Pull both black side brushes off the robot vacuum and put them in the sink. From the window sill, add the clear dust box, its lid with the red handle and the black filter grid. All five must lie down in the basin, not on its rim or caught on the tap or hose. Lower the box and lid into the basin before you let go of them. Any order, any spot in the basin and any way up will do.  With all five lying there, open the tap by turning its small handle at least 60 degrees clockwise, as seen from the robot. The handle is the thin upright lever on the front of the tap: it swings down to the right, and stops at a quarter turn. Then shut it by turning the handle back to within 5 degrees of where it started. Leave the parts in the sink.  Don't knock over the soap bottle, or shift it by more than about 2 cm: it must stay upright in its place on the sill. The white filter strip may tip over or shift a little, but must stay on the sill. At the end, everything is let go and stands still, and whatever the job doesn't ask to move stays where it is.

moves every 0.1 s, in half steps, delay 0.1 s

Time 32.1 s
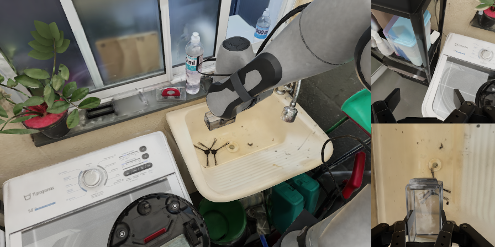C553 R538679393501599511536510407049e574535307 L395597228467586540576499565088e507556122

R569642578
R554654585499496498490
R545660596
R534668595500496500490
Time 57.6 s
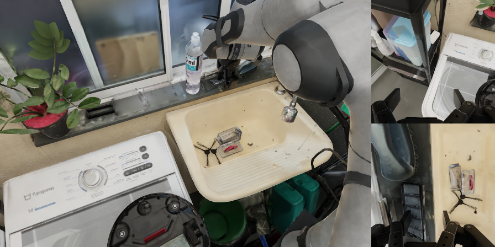C553 R542671432494599508531510405058e561548323 L395597228467586540576499565088e507556122

R507538520499500493500
R509536516499500493460
R507534515498500494460
R508536512498500494460
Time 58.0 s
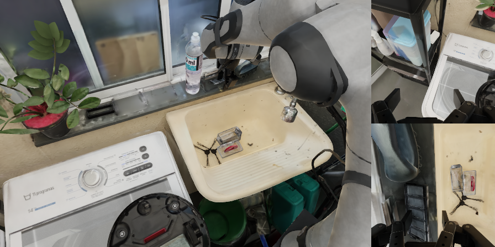C553 R542671433495599509531510406050e560549323 L395597228467586540576499565088e507556122

R508538509498500494460
R508540506496500493464
R510544505496500493472
R511552501495500491477e485526523
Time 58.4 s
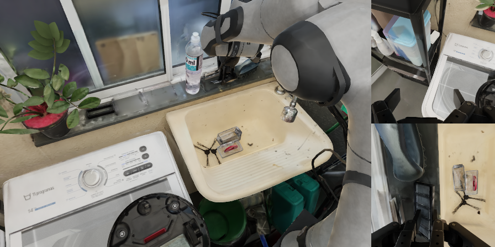C553 R542669435494599510531512406022e561548323 L395597228467586540576499565088e507556122

R512558498495498491480
R513558500495498491480
R513560500495498491480
R513560500495498491490
R513560500495498491490
R513560500495498491490
R513560500495498491490
R512540492495498491490
R512522487495498491490
R513504466495498491490
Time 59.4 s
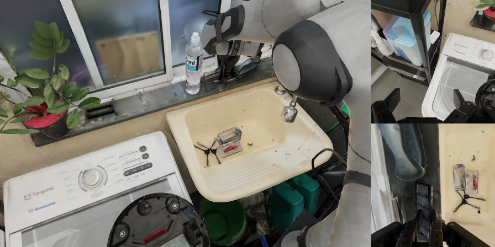C553 R542668435494599510531512406020e561547323 L395597228467586540576499565088e507556122

R513488444494498490490
R512488400492496491482
R509492366494496492486
R505498346495494494486
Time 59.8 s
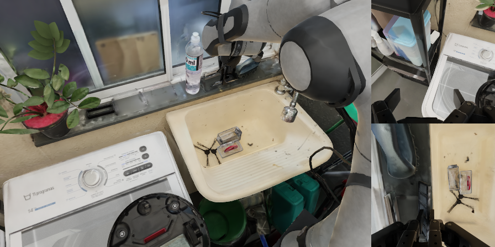C553 R543667428496600507532508406014e563544319 L395597228467586540576499565088e507556122

R500502340499492496486
R494528360502492499490
R488554381502494499490
R481596419503494497490
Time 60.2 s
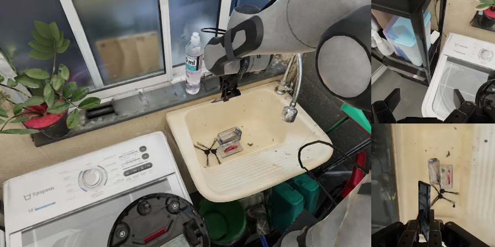C553 R542669407498600503535504406014e567537309 L395597228467586540576499565088e507556122

R473630450503494497490
R462656474503496497490
R459676492503494497490
R464688507503494495490
